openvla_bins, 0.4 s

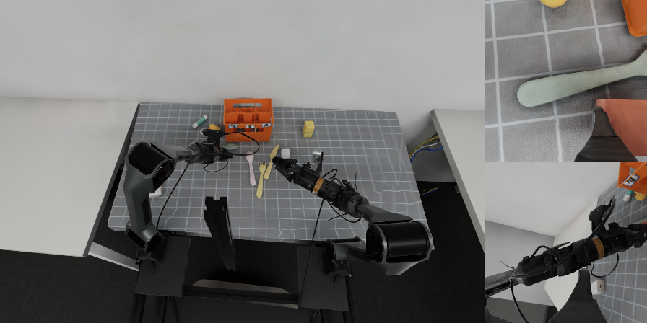R 113 7 826, -82 -44 37, 24 32 92, 60. L -100 -33 1067, 10 -1 99, 99 14 -10, 29. Camera 941, 1 -49 -87

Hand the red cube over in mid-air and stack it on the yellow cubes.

128 128 128 128 128 128 155 127 121 100 118 130 114 0
